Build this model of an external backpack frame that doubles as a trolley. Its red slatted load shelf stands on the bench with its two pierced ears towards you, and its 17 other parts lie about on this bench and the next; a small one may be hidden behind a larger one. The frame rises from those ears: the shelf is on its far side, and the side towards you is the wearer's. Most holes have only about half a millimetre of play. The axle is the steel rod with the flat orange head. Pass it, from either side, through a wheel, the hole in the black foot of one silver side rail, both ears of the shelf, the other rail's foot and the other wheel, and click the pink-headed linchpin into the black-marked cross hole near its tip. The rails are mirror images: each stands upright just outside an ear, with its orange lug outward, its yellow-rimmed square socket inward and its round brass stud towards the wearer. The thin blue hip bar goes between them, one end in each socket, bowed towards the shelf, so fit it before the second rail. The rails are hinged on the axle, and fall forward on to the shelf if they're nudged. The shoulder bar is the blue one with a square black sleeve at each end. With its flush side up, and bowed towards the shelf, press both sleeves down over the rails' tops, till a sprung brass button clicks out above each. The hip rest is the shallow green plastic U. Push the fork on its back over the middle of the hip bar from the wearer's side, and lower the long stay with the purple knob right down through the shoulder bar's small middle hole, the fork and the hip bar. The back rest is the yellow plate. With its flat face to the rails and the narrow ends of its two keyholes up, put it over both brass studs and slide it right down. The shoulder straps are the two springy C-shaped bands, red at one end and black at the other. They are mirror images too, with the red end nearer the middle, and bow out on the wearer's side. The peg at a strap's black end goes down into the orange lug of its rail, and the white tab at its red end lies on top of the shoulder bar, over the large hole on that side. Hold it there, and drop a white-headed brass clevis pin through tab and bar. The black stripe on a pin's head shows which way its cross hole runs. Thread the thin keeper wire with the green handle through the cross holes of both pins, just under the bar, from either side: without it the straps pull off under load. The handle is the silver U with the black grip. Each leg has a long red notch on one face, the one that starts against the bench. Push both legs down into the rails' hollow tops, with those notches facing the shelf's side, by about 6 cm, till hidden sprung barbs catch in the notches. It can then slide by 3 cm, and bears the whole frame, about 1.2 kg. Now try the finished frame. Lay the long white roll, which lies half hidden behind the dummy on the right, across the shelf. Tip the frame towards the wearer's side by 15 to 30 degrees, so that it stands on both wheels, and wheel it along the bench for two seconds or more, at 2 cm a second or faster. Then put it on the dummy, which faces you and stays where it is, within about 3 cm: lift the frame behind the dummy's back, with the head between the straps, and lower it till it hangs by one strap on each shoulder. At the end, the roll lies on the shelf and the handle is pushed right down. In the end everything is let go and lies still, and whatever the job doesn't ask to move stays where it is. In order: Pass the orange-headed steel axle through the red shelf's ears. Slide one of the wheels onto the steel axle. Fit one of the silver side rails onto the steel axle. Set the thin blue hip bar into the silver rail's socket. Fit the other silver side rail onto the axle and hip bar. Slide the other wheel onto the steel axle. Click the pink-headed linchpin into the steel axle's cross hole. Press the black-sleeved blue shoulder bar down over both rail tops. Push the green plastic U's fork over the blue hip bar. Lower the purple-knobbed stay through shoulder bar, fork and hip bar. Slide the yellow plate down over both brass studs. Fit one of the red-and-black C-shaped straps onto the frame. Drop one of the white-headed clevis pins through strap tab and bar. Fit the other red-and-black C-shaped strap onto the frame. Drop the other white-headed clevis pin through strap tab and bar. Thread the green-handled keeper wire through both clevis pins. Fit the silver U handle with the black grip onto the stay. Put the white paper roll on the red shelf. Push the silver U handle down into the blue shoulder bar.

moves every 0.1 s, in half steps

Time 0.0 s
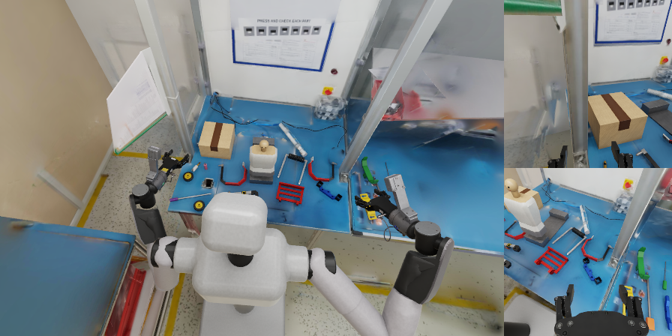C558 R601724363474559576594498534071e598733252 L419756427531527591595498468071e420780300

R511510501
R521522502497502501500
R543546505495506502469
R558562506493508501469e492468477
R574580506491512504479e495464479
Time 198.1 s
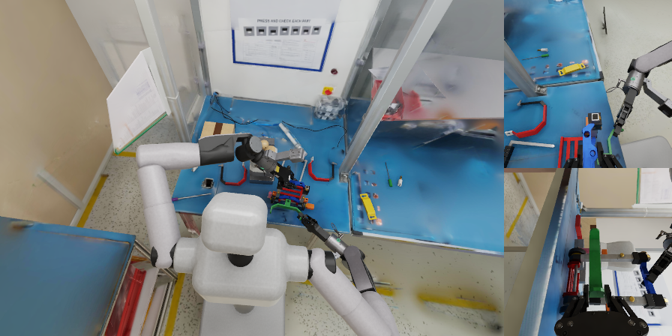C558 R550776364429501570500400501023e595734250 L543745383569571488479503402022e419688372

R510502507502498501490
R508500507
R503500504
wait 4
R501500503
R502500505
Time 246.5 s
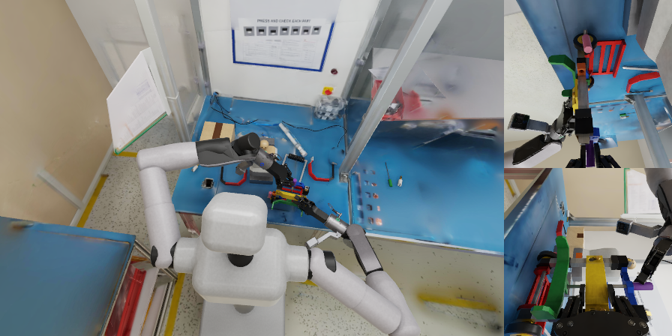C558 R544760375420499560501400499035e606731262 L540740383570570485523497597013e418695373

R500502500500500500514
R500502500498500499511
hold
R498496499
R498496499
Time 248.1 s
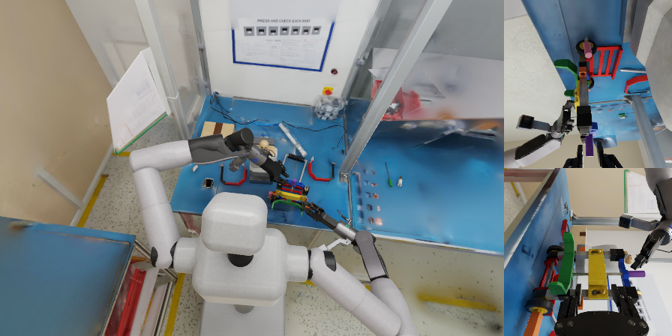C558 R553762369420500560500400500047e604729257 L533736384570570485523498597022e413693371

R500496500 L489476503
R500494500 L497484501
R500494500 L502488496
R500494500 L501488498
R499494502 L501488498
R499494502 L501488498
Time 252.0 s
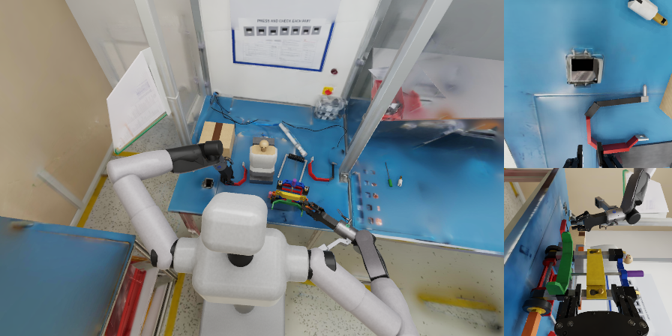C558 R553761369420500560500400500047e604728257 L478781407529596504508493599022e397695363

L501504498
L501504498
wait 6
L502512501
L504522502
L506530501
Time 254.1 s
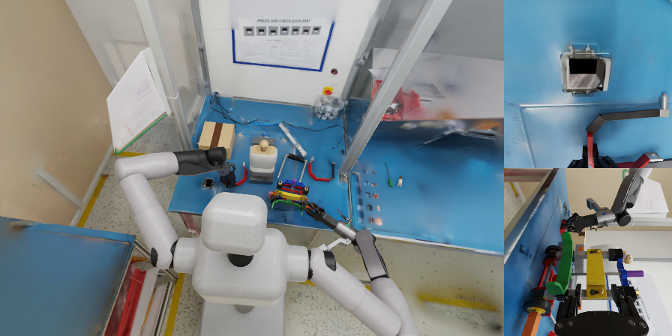C558 R553761369420500560500400500047e604728257 L480792407529596504507493600007e400698366

L502500501498500499495
L502498501500500500495
L501498498500500500495
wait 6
L500484500
L500470500
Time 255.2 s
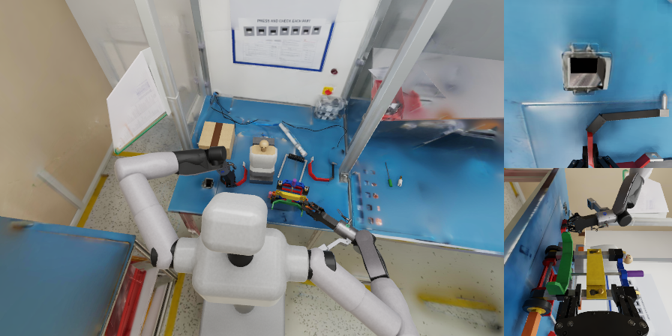C558 R553761369420500560500400500047e604728257 L480790407528596504507494600007e400697366

L501446503
L501430503
L492436485499502490495
L482452465494504481495
L478454440488504471494
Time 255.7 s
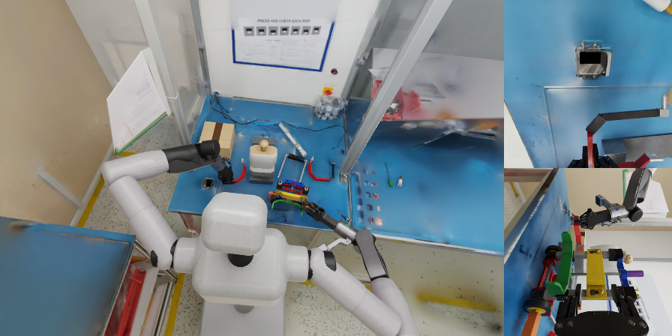C558 R553761369420500560500400500047e604728257 L479778403534594501508496600007e394693361

L482444429489506467494
L495440417490506463494
L509440412493506462494
L518448416495504463494
L524454426497502467494
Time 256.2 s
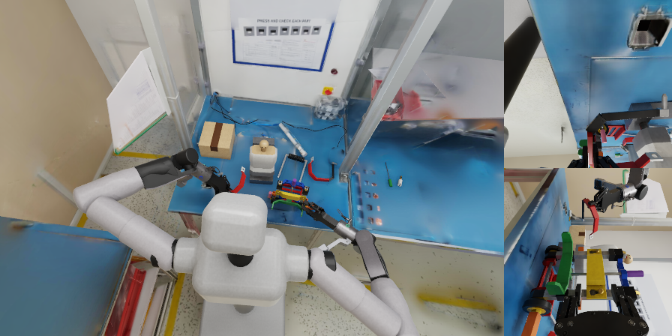C558 R553761369420500560500400500047e604728257 L480763381564576491513501599007e376699342

L544454440497504467494
L564452448498506465494
L579452454499506461494
L585452453496508457494
L588452454495508454494
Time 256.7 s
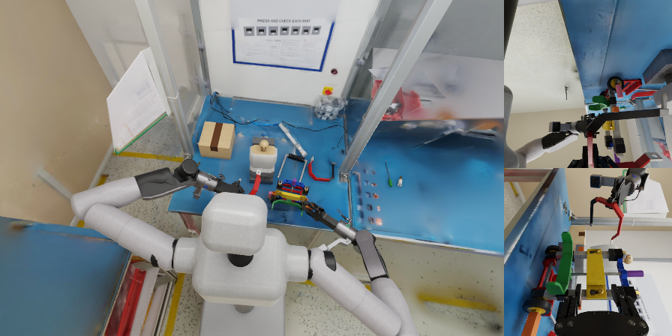C558 R553761369420500560500400500047e604728257 L498749369587548486517497598007e374703339

L589452457492506455494
L586458458491506459494
L581466460491508461494
L565476464492506468494
L551482473492504477494
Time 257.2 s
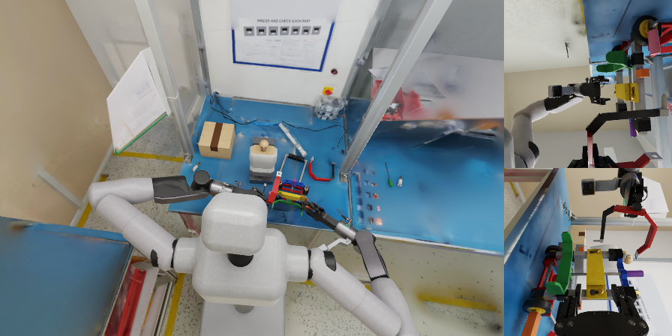C558 R553761369420500560500400500047e604728257 L517740360597517481520496598007e380708349

L539500487495502488494
L532518495
L528526499
L526524498
L516514500
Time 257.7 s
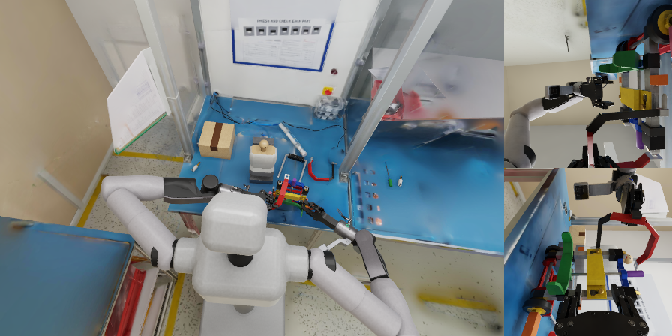C558 R553761369420500560500400500047e604728257 L525743359597512480521497598007e386711356

L505506498
hold
hold
L503506499498500499494
L504510497496500500494
L504508497
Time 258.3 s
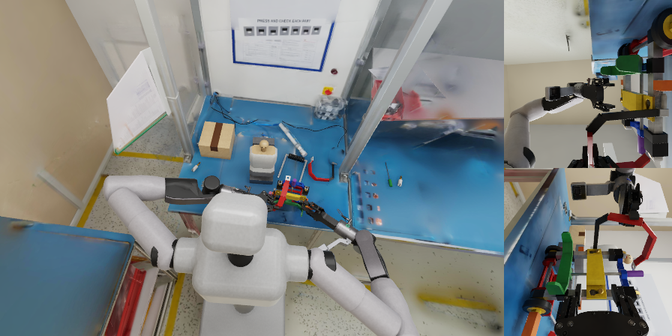C558 R553761369420500560500400500047e604728257 L526744358597512480521498598007e387712357

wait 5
L499500502
L498500504
L497500501
hold
hold
hold
hold
L500508500
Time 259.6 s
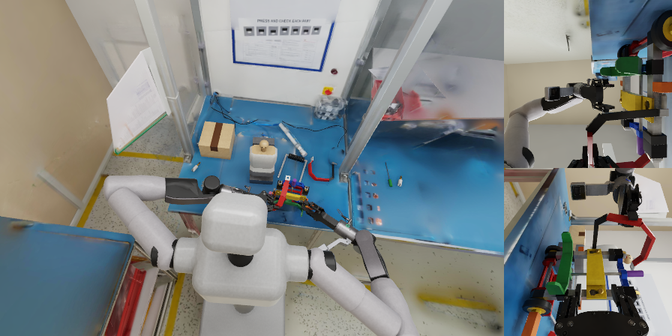C558 R553761369420500560500400500047e604728257 L526745359597512480521499598007e387712357

L500516500
L500514500
L500506500
hold
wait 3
L502506501
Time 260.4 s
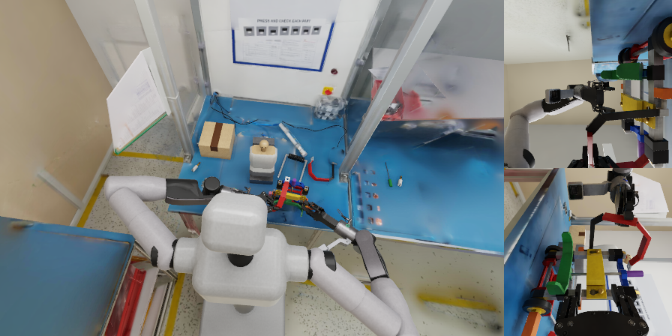C558 R553761369420500560500400500047e604728257 L526746359597512479521499598007e387713357

L500514500
L500518500
L500518500
L502510501
hold
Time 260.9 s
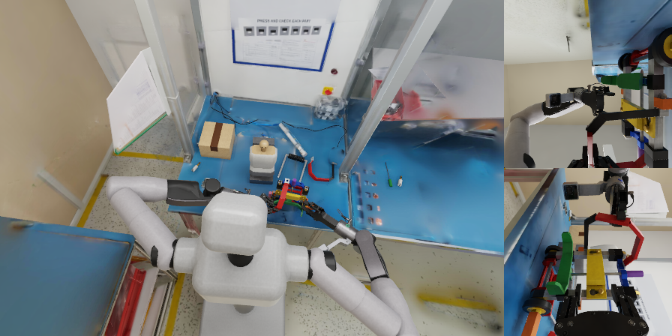C558 R553761369420500560500400500047e604728257 L526750359597511479521499598007e388715358

hold
hold
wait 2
R500500500500500500485
R500500500500500500485
R500500500500500500490
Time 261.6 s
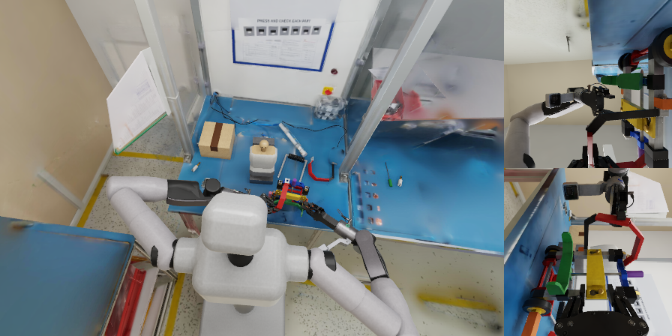C558 R553761369420500560500400500033e604728257 L526750359597511479521499598007e388715358

hold
hold
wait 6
R523512508498500495500e503506506
R565530526495502484500e509512521
R581532535495504479500e512514525
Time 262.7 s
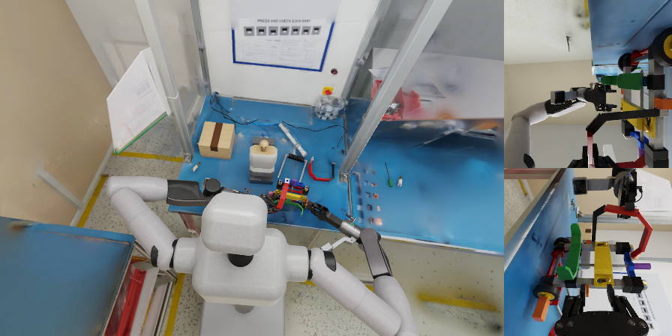C558 R558764370420505560496400502033e605729259 L526750359597511479521499598007e388715358

R549512522498502487500e508508515
R516500509
R504500502
hold
hold
R513506509500502496500e503504506
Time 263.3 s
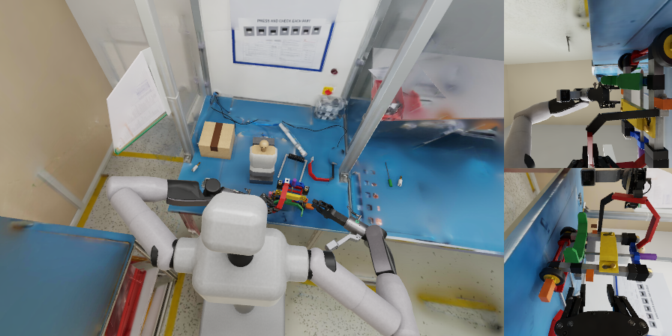C558 R564766373421510561490401503033e606730262 L526750359597511479521499598007e388715358

R545518535501502482500e514508528
R587526570500502466500e529510559
R629516602501506453500e538504582
R664490621502512446500e541492593
R683456620504518446500e536478592
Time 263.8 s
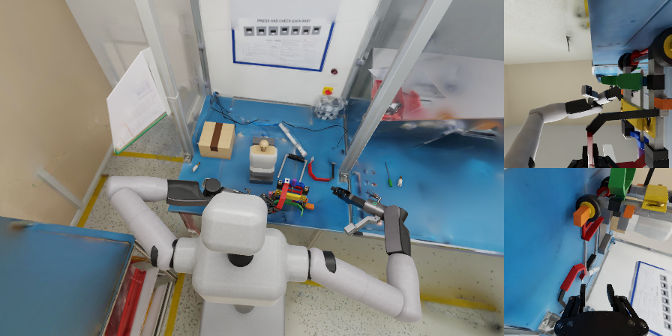C558 R593770393434538565456411507033e613730276 L526750359597511479521499598007e388715358

R680430604506522451500e528468579
R651420577507522463500e521466562
R596440545505514478500e512476536
R542472518503506490500e505488516
R512492504
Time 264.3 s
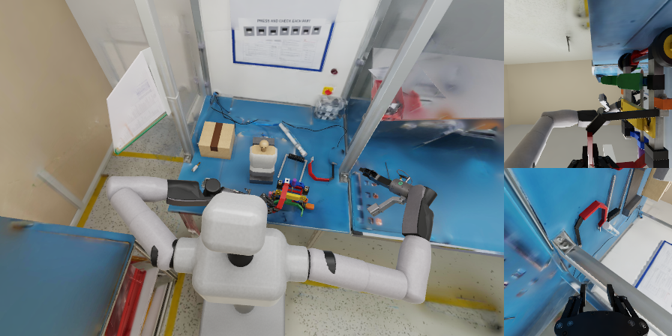C558 R619758407452549573437423511033e617725288 L526750359597511479521499598007e388715358

hold
hold
hold
R503508504498500499500e503494504
R507528513493502492500e505484512
R517554523488506480500e508470523
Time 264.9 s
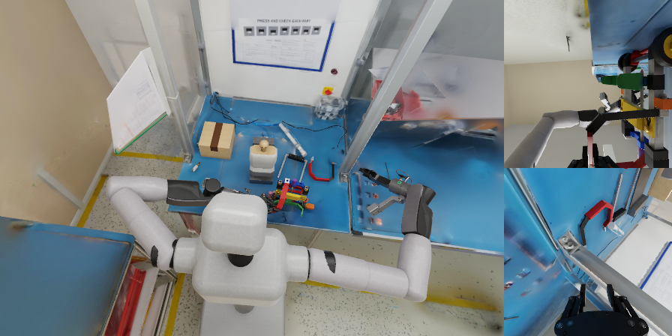C558 R620760408454551572435425513033e617723289 L526750359597511479521499598007e388715358

R530574528486508472500e510456533
R549590522481508464500e508444541
R577596510476512455500e507436547
R602586496477514449500e501430544
R620572481478514447500e497426544
